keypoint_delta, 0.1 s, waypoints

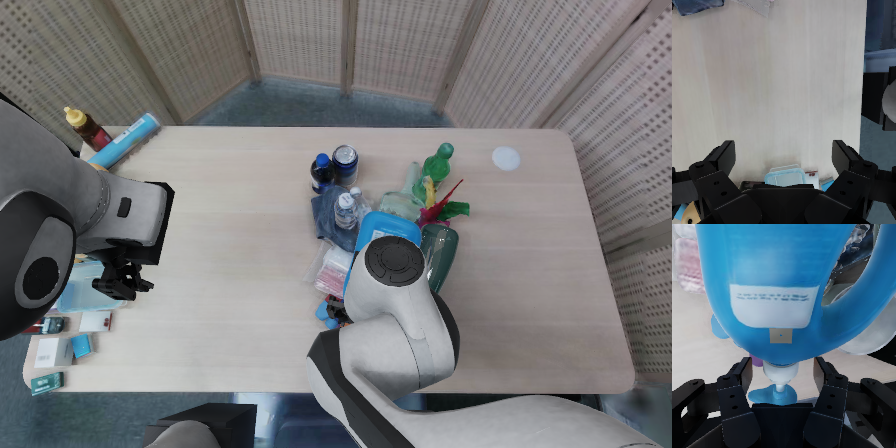R 52 735 67, -6 99 -13, 96 2 -26, 55. L -267 531 148, 1 100 0, -6 0 -100, 85. Camera 839, 1 94 35, 100 -1 0

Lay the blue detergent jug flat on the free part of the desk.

R500504500503499497495499500
